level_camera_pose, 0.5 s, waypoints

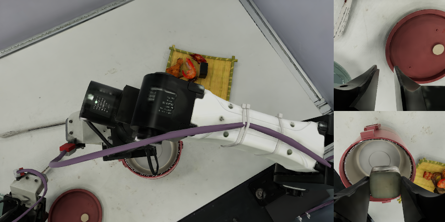R -55 553 94, -34 94 -4, -13 0 99, 40. L -311 699 -74, 13 90 41, 96 -1 -27, 22. Camera 775, 1 96 27, 100 -1 0
R486638274466594496487500599040 L422675232513590541596499473022

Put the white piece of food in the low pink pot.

R484640270467594495485501599034
